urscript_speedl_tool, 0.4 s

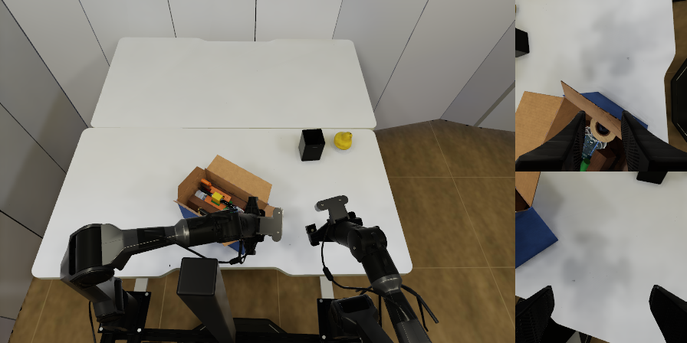R 206 803 347, -18 83 53, 95 0 32, 87. L 34 798 340, 37 85 37, -4 42 -91, 32. Camera 997, 2 84 54, 100 -3 0

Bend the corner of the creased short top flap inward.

speedl(in_tool([0.000, 0.000, 0.000, 0.00, 0.00, 0.00]), a=5) # right
rq_move(35) # right
speedl(in_tool([-0.010, 0.041, 0.048, 0.42, -0.07, -0.21]), a=5) # left
rq_move(229) # left
